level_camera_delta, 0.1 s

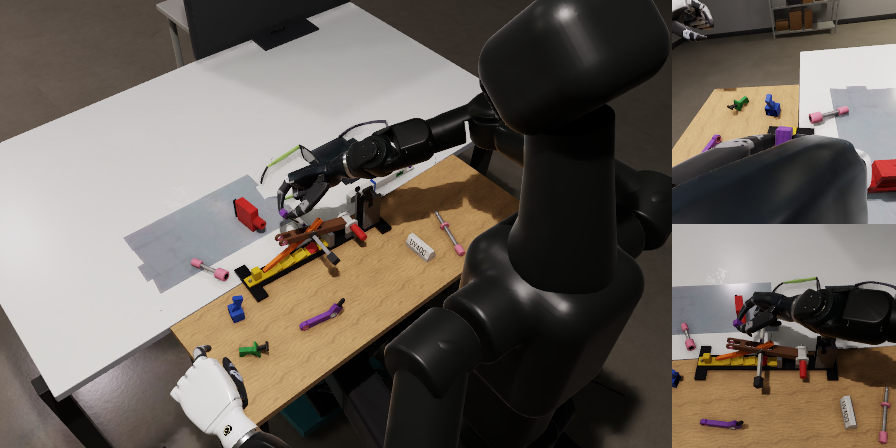R -101 924 870, -62 40 -68, -70 12 71, 13, tips -30 90 168, -32 129 175, -33 99 117, -52 101 114, -69 103 109. L -189 892 534, -13 49 86, -73 -64 25, 25, tips -7 88 173, -7 135 184, 6 98 122, 25 101 123, 44 103 122. Camera 1054, 0 74 68, 100 0 0

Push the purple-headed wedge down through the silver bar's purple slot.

R503505502500500500487t500500500m500500500 L500500500500500500504t500500500i500500500
